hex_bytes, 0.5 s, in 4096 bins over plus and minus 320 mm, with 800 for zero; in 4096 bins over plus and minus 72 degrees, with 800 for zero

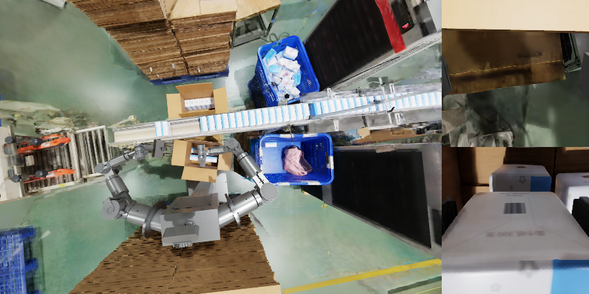R -175 1412 -67, -1 100 -8, 10 9 99, 55. L -514 1283 27, 51 86 -7, -8 -3 -100, 65. Camera 1592, 0 100 4, 100 0 0

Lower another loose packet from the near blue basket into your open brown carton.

80380789C8008008007E680080080080080080055D
